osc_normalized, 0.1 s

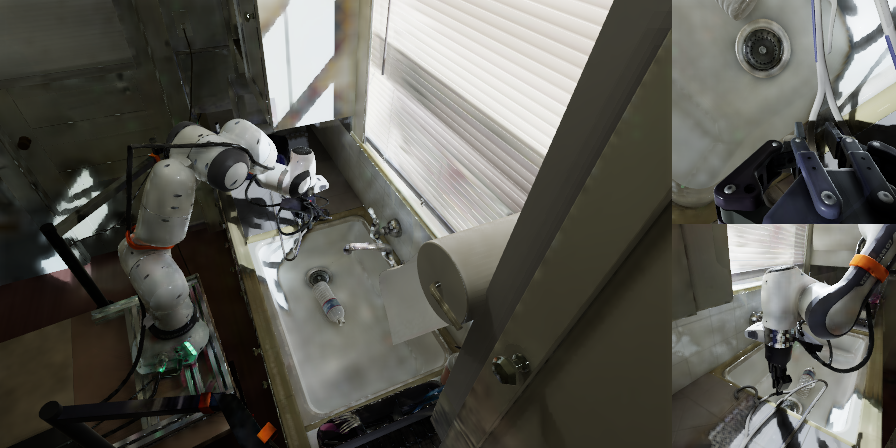R 528 261 27, -1 -1 -100, -72 69 0, 29. Camera 132 -757 1091, 33 64 -70, 89 -46 0

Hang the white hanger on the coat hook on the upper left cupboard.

[0.001, -0.001, -0.018, 0.000, 0.000, 0.000, 0.34]
